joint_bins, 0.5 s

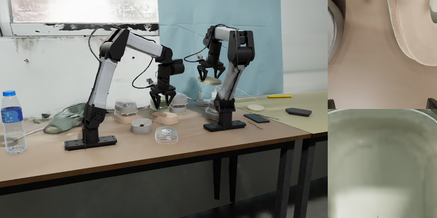R joints -6 60 68 -82 -2 -17, 189 -325 210, 27 1 -96, 18 -98 4, 88. L joints -74 110 91 -67 -10 -88, 129 -43 108, 17 -1 -98, 25 -97 6, 60. Camera -1132 434 429, 90 -35 -25, -36 -93 0

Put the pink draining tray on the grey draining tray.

128 128 128 128 128 128 217 145 153 156 123 128 125 133
